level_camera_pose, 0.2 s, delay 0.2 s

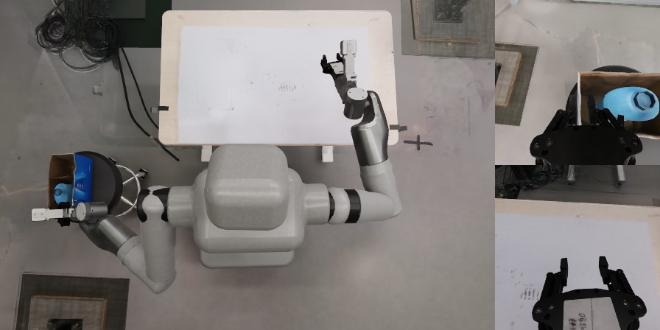R 304 1110 521, -11 55 83, 99 -1 13, 41. L -696 1282 -19, -79 62 -6, -8 0 100, 15. Camera 1323, 1 99 13, 100 -1 0
R576777380489555583599499513041 L326820245421562494492500600015

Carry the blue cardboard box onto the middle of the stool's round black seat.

R576777380489555583599499513042 L327811245421561494492500600015
